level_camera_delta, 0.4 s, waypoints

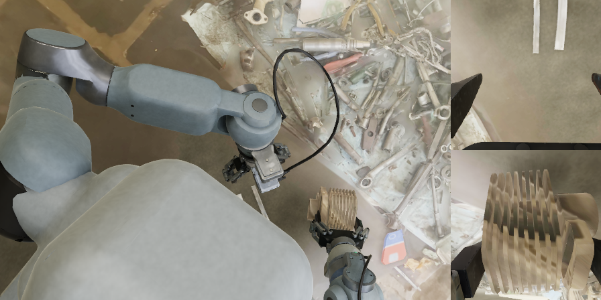R 251 1278 61, 7 82 57, -99 0 12, 80. L 70 1231 150, 8 98 -19, -93 0 -38, 100. Camera 1373, 0 99 16, 100 0 0

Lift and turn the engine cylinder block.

R500522504501500500477 L500500499500500500501
